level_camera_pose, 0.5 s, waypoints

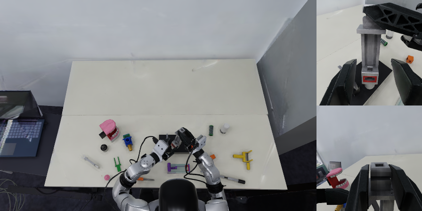R 95 931 343, -60 -20 78, 72 30 63, 24. L 53 971 295, 71 30 63, 68 -7 -73, 46. Camera 1138, -1 89 45, 100 1 0
R524733336440480578572530563024 L513743324571530563568493427046

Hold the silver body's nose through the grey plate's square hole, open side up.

R525730336441480578572529563000 L519745329571530563568494427046
